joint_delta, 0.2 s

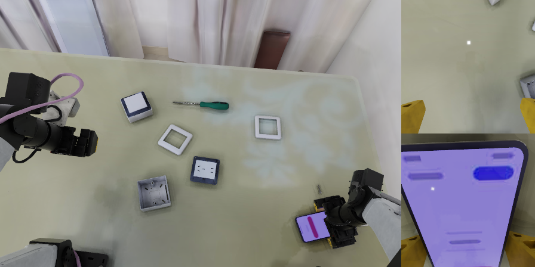R joints -21 81 35 -44 0 51, 179 -377 14, 1 0 -100, -95 -31 -1, 74. L joints 3 73 70 -69 1 3, 266 319 201, 32 -1 -95, -1 -100 0, 94. Camera 10 -17 804, 47 3 -88, 11 -99 2

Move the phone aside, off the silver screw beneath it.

R500500500500501500493 L500500500500500500501
